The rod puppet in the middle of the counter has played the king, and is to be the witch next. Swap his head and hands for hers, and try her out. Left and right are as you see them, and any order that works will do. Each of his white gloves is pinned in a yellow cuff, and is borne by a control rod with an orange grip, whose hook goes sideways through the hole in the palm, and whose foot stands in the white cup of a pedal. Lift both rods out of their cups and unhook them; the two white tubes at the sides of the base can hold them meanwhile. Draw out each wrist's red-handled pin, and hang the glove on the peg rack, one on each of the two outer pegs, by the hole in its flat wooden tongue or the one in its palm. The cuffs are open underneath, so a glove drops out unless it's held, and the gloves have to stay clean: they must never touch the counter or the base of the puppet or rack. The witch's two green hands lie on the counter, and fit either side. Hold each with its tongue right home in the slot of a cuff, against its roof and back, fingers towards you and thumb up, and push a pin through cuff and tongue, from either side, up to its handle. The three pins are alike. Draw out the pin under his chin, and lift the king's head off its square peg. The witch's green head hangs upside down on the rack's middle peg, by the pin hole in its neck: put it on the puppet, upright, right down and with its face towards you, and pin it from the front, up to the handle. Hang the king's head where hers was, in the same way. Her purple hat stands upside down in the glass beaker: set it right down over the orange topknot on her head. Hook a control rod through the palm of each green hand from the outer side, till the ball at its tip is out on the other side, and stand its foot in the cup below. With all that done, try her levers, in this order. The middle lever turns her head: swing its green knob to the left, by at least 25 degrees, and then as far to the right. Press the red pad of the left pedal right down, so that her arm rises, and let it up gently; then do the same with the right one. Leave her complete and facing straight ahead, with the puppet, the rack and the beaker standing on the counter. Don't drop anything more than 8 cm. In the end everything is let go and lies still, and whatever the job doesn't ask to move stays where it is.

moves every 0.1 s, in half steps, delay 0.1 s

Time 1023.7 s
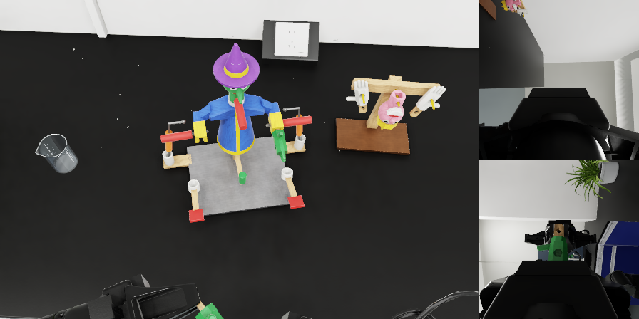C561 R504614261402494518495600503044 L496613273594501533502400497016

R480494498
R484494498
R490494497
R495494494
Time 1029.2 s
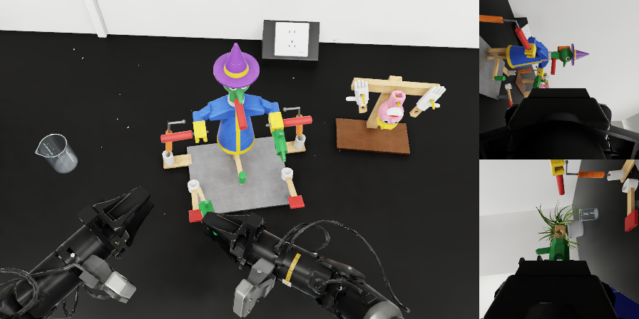C561 R492658311414502550497599490025 L472642316565501576503400499031

R471474507526496515490 L509490531518494496500
R469474513530498513490 L514486537520494496500
R466480524534502512490 L515488547520490496500
R473466509530498513490 L515474529520496498500
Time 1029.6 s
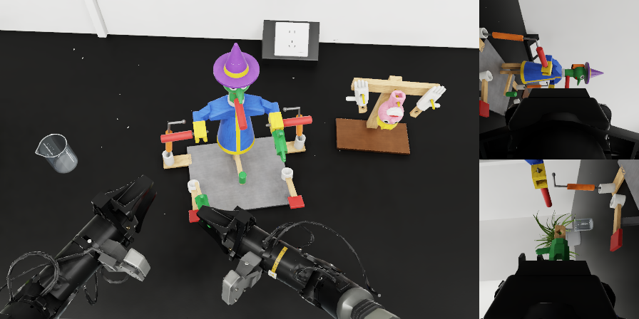C561 R489669319417501556498600495025 L470654327554504584501400504031

R475458515529500511490 L517470528522496500500
R477452525531502511490 L520470536522496498500
R475452533533502510490 L521474542522496498500
R478446519529500511490 L521462528522500500500
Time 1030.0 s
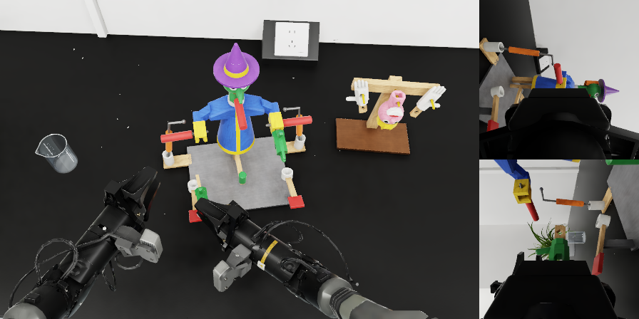C561 R488676326421501561501600499025 L470661334546508588501400508031

R484432516528498513490 L523450524524502499500
R488418515526498513490 L528440521528504499500
R490412515526498515490 L530436519528506499500
R493414513524496513490 L530432515530508501500
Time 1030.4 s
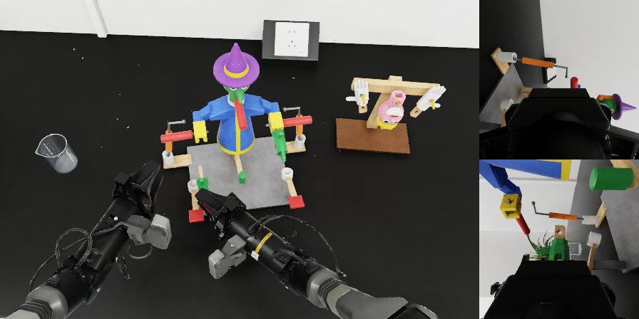C561 R488679333425501566502600501025 L469669341539512591500401513031

R495414509524496513490 L527424509530508501500
R494412503524494513490 L528418503532510500500
R492410499524494513490 L528412503532512500500
R492406497526494513490 L531408505532512500500
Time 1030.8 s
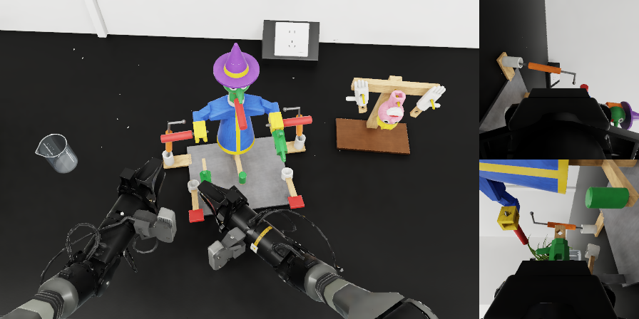C561 R489680337427501569502600501025 L469672344536513592500401514031

R494406497526494513490 L531406505534512500500
R494404499526492513490 L533404504534512500500
R494404497524492513490 L532404502534512502500
R491404493524492513490 L530402497534514502500
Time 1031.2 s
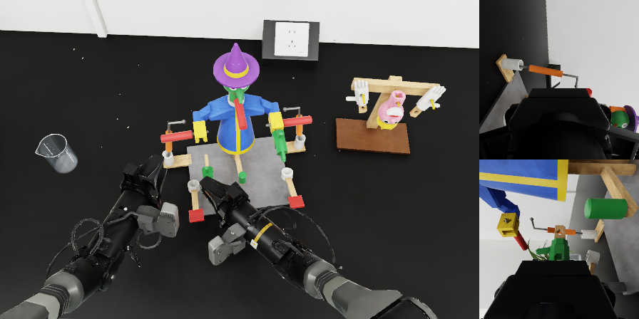C561 R490680339429500570502600501025 L469673347535513593500401514031

R488404485524490513490 L529400493534514502500
R486406483524488513490 L529398491534514500500
R486406481524488513490 L529398491534516500500
R486404481524488513490 L529398489534516500500
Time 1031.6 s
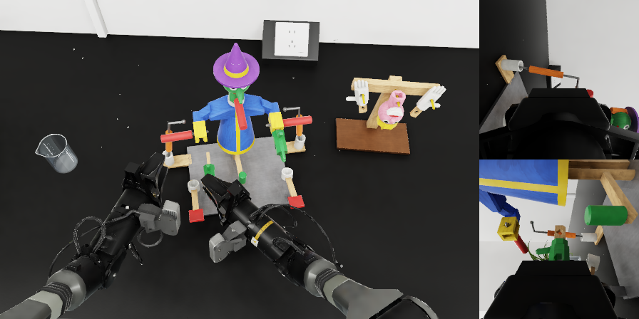C561 R490680340430500571501600501025 L470673347534514593500401514031

R486404481526488513490 L527400489534516500500
R488412483524490513490 L525408489532514500500
R490430485519492512490 L517424490526510499500
R495460490511496507490 L509452493518506498500
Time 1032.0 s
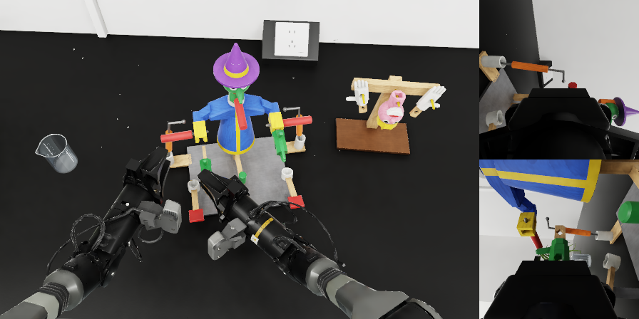C561 R489672339428492568497600508025 L472665347539506592501400506031

R497486494 L504478496508502499500
L502494500
R500504498
hold
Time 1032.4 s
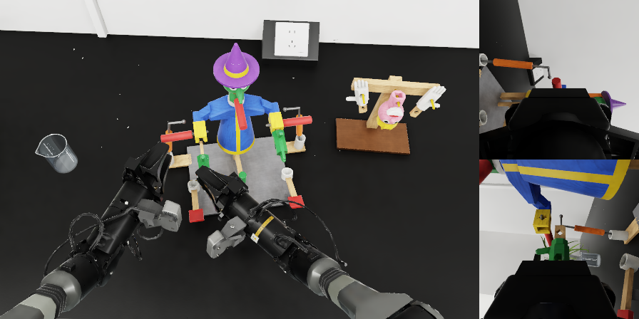C561 R488668339427489567495599511025 L473661347541500591501400500031

hold
hold
hold
hold
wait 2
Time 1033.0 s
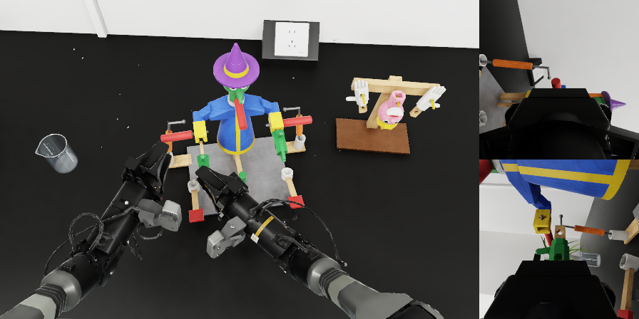C561 R488668339427489567495599512025 L473661347540500591501400500031

L505500511
L511498523
L513502531500500500500
L511512529
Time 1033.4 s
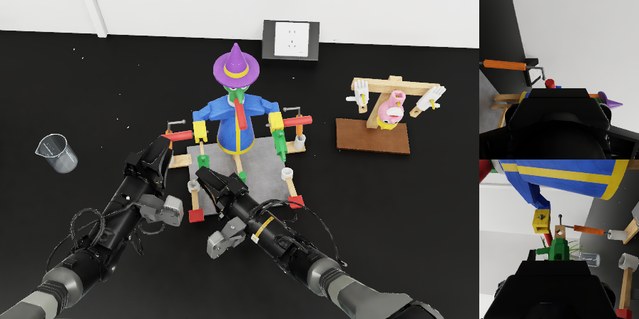C561 R488669339427489567495599511025 L474658349541498591500400498031

L509516525
L506516515
L506516513
L506514515
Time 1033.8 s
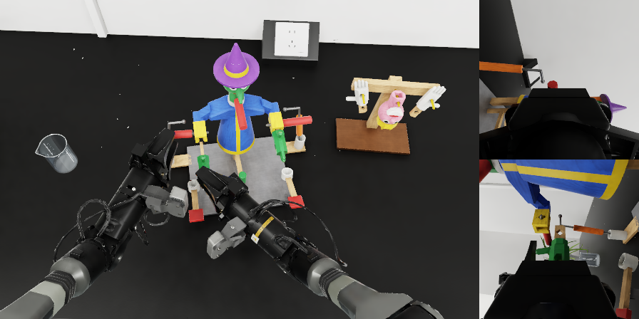C561 R488669339427489567495599511025 L476659352541498591501400498031

L506510517
L508510517
L506510513
L503510508
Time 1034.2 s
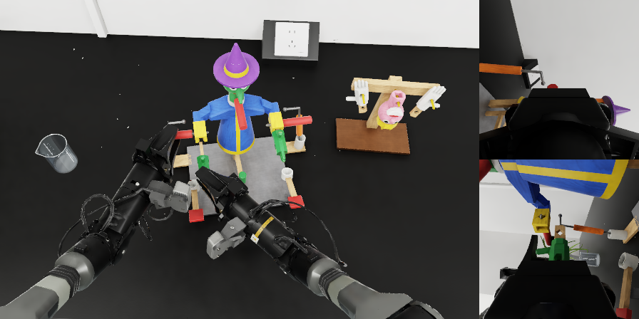C561 R488669339427489567495599511025 L477659355541498591501400498031

L500510504
L500508502
L500508502
L500506502
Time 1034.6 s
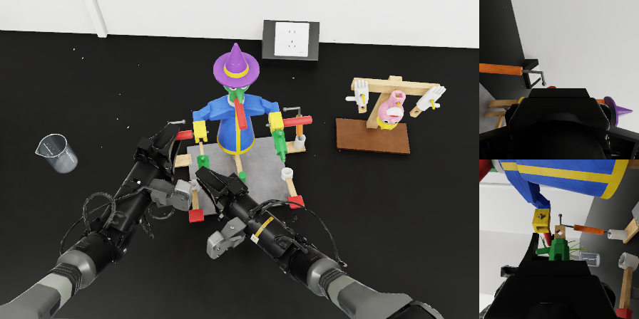C561 R488669339427489567495599511025 L477660356541499591501400498031

L500504500
hold
hold
hold
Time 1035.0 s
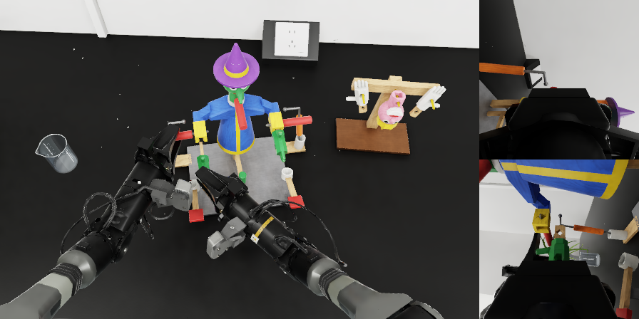C561 R488669339427489567495599511025 L477660356540500591501400499031

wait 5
L500502500
L500502500500500500469
L500502500500500500469
L500502500500500500484
L500502500500500500486
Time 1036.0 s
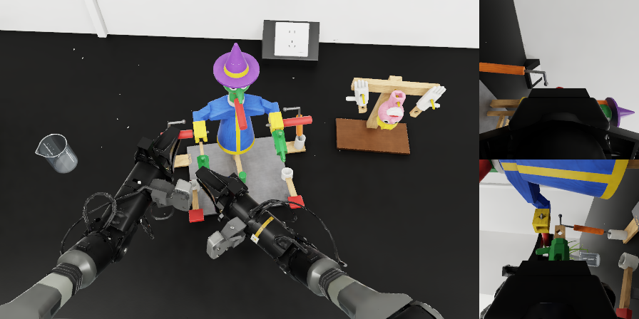C561 R488669339427489567495599511025 L477660356540500591501400499014

L500500500500500500486
L500500500500500500486
L492502499
L484502498
R499498508 L478502498
R497496512 L477500496
R496494517 L477500494
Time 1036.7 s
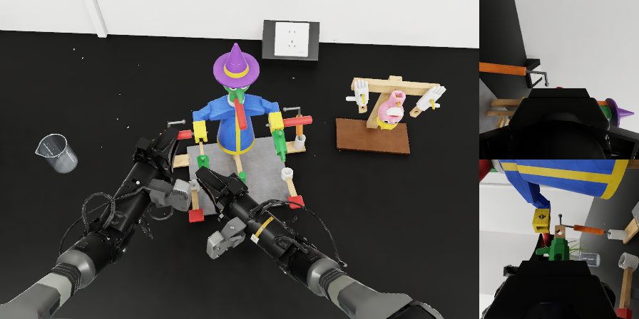C561 R488668339427489567495599512025 L477661356541500591500400500014

R496494521 L477500494
R498500522 L477500494
R498504522 L477498494
R500506518 L481498496
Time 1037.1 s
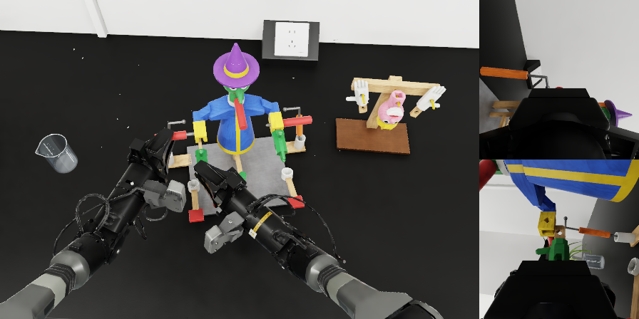C561 R487666341427487567494599512025 L474661355541500591500400500014

R502506514 L488500497
R503506512 L490498497
R503506512 L492498497
R503506512 L492498497
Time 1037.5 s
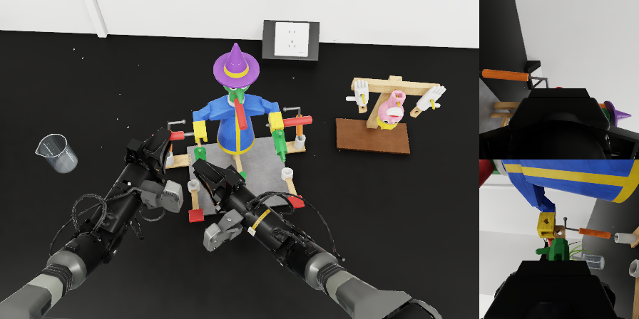C561 R487666341427488567494599512025 L473661355541500591500400500014

R505506508 L492498497
R503506506 L494498497
R500504502 L496498498
hold
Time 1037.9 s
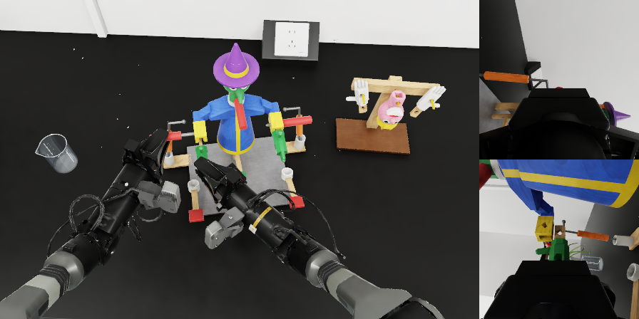C561 R487667343427488567495599512025 L472661355540500591500400500014

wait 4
R498498498
R496496496
R498492496
R498486496
R500484496
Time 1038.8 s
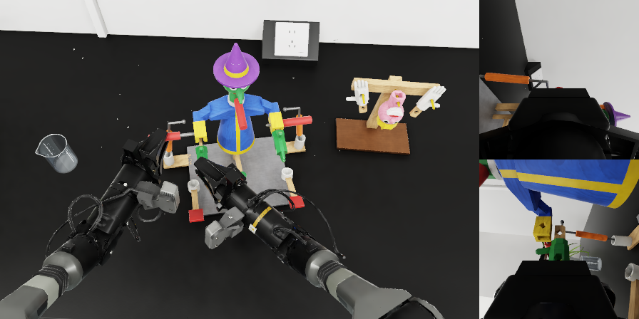C561 R487667343427489567496599511025 L472661355540500592500400500014

R502480498
R504480498
R504482498
R506484499
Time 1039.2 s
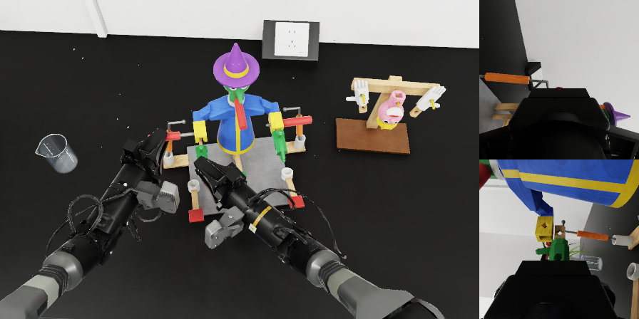C561 R487666343427490567495599510025 L472661355540500592500400500014

R508486499
R508486499
R508486499
R506490499
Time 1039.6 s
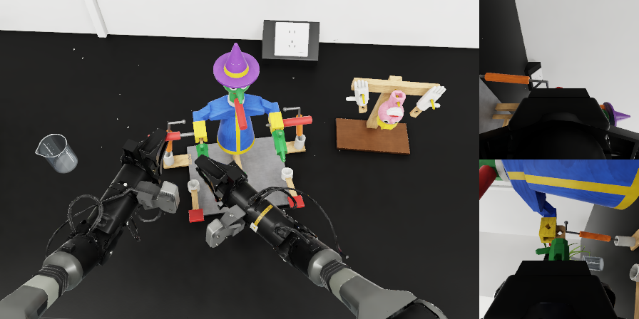C561 R488665343427489567495599511025 L472661355540500592500400500014

R506492497
R506492497
R506492497
R500492496
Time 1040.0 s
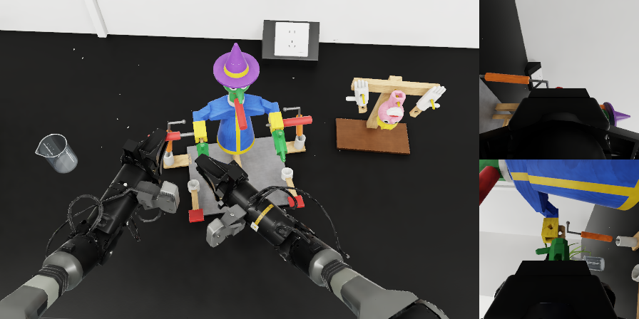C561 R488664343427489567495599511025 L472661355540500592500400500014

R495492494500500500490
R496494496
R496494496
R496496496
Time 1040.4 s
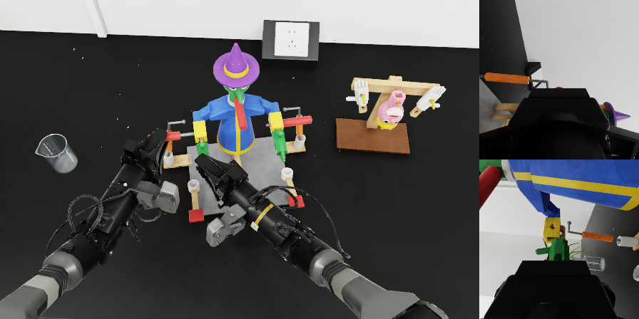C561 R488664343427489567495599511025 L472661355540500592500400500014

R496494496
R496494496
R496496496
R498496496
R498498498
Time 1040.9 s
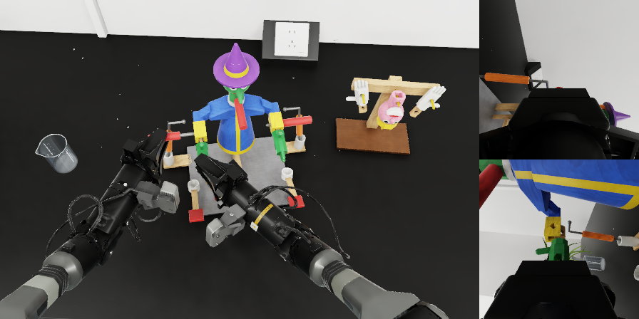C561 R488663342427489567495599511025 L472661355540500592500400500014

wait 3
R502494502
R504490502
R502488504
R500488504
R501490508
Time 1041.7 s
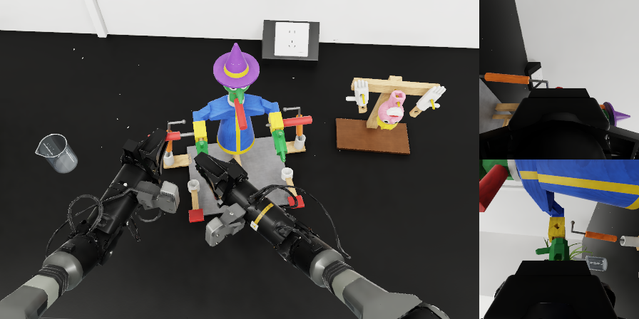C561 R488662342427489567495599511025 L472661355540500592500400500014

R499494510
R501496508
R501498506
R501498506 L506500499
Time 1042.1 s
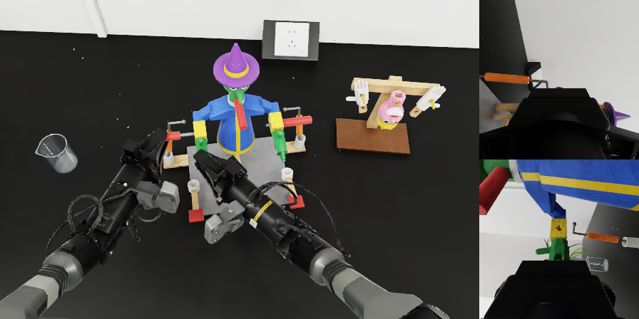C561 R488661343427489568495599511025 L472661355540500592500400500014

R503498506 L510500501
R502498504 L514500500
R502498504 L516500502
R502500504 L516502502
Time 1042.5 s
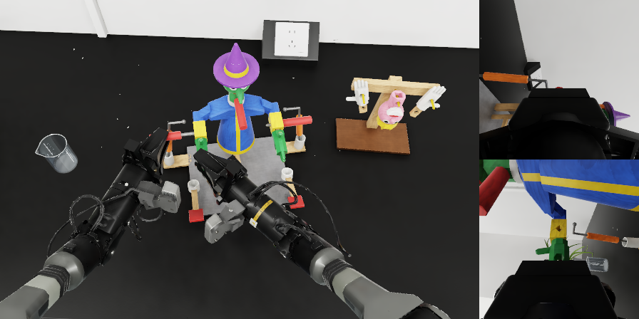C561 R488661343427489567495599511025 L473660355540499592500400499014

L516504502500500500490
L514506502
L510506503
L508506501
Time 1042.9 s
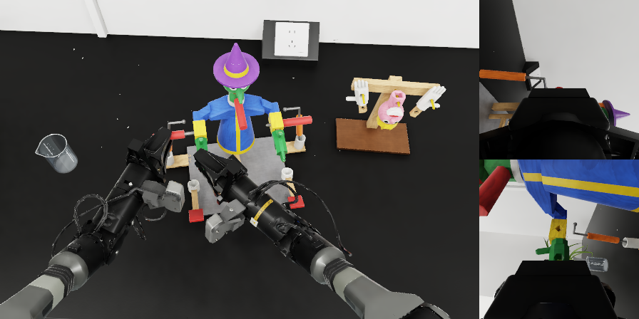C561 R488661343427489567496599511025 L474660355540499592500400498014

L506506501
L506506501
L506506501
L506504501
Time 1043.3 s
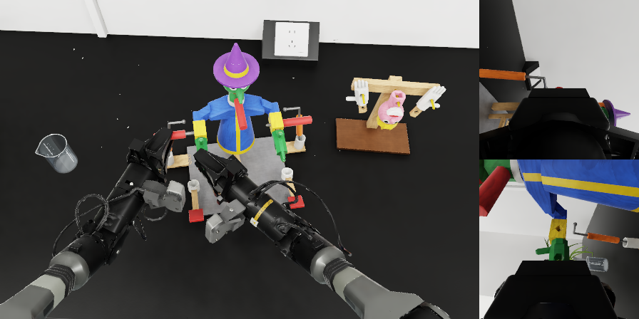C561 R488661343426489567495599511025 L474660355540499592500400498014

L504504502
L500504500
hold
hold
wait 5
